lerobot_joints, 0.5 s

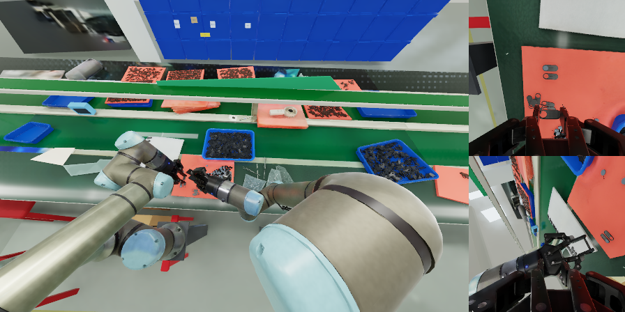R joints 122 -69 145 -238 -58 -74, 271 186 217, 41 87 -28, -49 -5 -87, 30. L joints 74 -106 141 -122 -111 75, 286 262 105, -15 -32 -93, 99 -2 -15, 34. Camera 95 -11 773, 44 1 -90, 2 -100 0
{"right_j1.pos": 121.9, "right_j2.pos": -69.4, "right_j3.pos": 145.5, "right_j4.pos": -238.0, "right_j5.pos": -58.2, "right_j6.pos": -74.3, "right_grip.pos": 35, "left_j1.pos": 74.0, "left_j2.pos": -105.6, "left_j3.pos": 141.1, "left_j4.pos": -122.3, "left_j5.pos": -111.3, "left_j6.pos": 75.5, "left_grip.pos": 38}

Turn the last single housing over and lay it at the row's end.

{"right_j1.pos": 122.3, "right_j2.pos": -75.9, "right_j3.pos": 147.5, "right_j4.pos": -227.8, "right_j5.pos": -59.9, "right_j6.pos": -77.3, "right_grip.pos": 34, "left_j1.pos": 56.1, "left_j2.pos": -111.9, "left_j3.pos": 148.2, "left_j4.pos": -126.6, "left_j5.pos": -92.4, "left_j6.pos": 56.7, "left_grip.pos": 0}
